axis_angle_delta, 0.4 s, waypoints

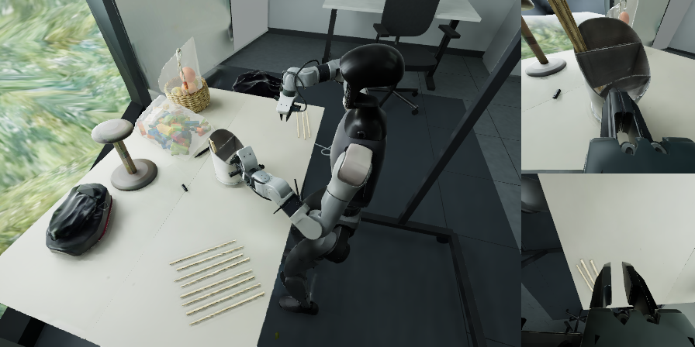R 257 -241 121, 9 5 -99, 100 -2 8, 14. L 357 41 117, 76 -60 -23, -62 -79 1, 0. Camera 77 655 757, 21 -66 -72, -95 -30 0

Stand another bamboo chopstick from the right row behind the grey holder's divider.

right position: -5.5 -6.1 -8.8; rotation: -0.66 0.33 0.68 19.7; gripper: 1.4
left position: -0.1 0.1 -0.4; rotation: 0.44 0.89 0.12 1.5
